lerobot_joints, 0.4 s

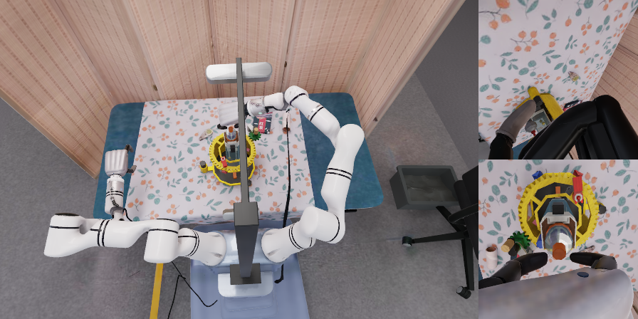R joints 79 -62 53 -59 -25 -52 -85, 445 21 357, 4 0 -100, -4 100 0, 28, tips -8 97 120, -22 121 148, -26 82 95, -39 82 75, -57 86 66. L joints -9 -49 -14 -108 74 76 15, 381 438 260, 50 -44 -74, 85 10 51, 54, tips 19 87 124, 37 139 142, 39 81 90, 54 82 79, 65 87 60. Camera -183 14 1245, 48 -2 -88, -6 -100 -2
{"right_j1.pos": 78.6, "right_j2.pos": -62.1, "right_j3.pos": 53.3, "right_j4.pos": -59.4, "right_j5.pos": -25.5, "right_j6.pos": -52.1, "right_j7.pos": -85.1, "right_grip.pos": 27, "right_thumb_x.pos": -8.0, "right_thumb_y.pos": 97.4, "right_thumb_z.pos": 119.6, "right_index_x.pos": -21.6, "right_index_y.pos": 120.5, "right_index_z.pos": 148.3, "right_middle_x.pos": -26.5, "right_middle_y.pos": 82.1, "right_middle_z.pos": 94.8, "right_ring_x.pos": -39.4, "right_ring_y.pos": 82.3, "right_ring_z.pos": 75.3, "right_little_x.pos": -56.5, "right_little_y.pos": 86.3, "right_little_z.pos": 66.3, "left_j1.pos": -9.1, "left_j2.pos": -49.4, "left_j3.pos": -14.5, "left_j4.pos": -108.2, "left_j5.pos": 73.9, "left_j6.pos": 75.7, "left_j7.pos": 14.7, "left_grip.pos": 53, "left_thumb_x.pos": 19.1, "left_thumb_y.pos": 87.0, "left_thumb_z.pos": 124.3, "left_index_x.pos": 36.8, "left_index_y.pos": 138.5, "left_index_z.pos": 141.7, "left_middle_x.pos": 38.9, "left_middle_y.pos": 81.4, "left_middle_z.pos": 89.9, "left_ring_x.pos": 54.2, "left_ring_y.pos": 82.2, "left_ring_z.pos": 78.6, "left_little_x.pos": 65.1, "left_little_y.pos": 87.1, "left_little_z.pos": 60.3}

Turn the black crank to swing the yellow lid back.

{"right_j1.pos": 71.9, "right_j2.pos": -53.1, "right_j3.pos": 51.9, "right_j4.pos": -68.3, "right_j5.pos": -25.1, "right_j6.pos": -44.5, "right_j7.pos": -77.5, "right_grip.pos": 34, "right_thumb_x.pos": -7.8, "right_thumb_y.pos": 97.7, "right_thumb_z.pos": 119.0, "right_index_x.pos": -21.6, "right_index_y.pos": 120.7, "right_index_z.pos": 148.3, "right_middle_x.pos": -26.5, "right_middle_y.pos": 82.1, "right_middle_z.pos": 94.8, "right_ring_x.pos": -39.4, "right_ring_y.pos": 82.3, "right_ring_z.pos": 75.3, "right_little_x.pos": -56.5, "right_little_y.pos": 86.3, "right_little_z.pos": 66.3, "left_j1.pos": -9.1, "left_j2.pos": -49.4, "left_j3.pos": -14.5, "left_j4.pos": -108.2, "left_j5.pos": 73.9, "left_j6.pos": 75.7, "left_j7.pos": 14.7, "left_grip.pos": 58, "left_thumb_x.pos": 19.0, "left_thumb_y.pos": 87.2, "left_thumb_z.pos": 124.2, "left_index_x.pos": 36.8, "left_index_y.pos": 137.9, "left_index_z.pos": 141.7, "left_middle_x.pos": 38.9, "left_middle_y.pos": 81.4, "left_middle_z.pos": 89.9, "left_ring_x.pos": 54.2, "left_ring_y.pos": 82.2, "left_ring_z.pos": 78.5, "left_little_x.pos": 65.1, "left_little_y.pos": 87.1, "left_little_z.pos": 60.3}
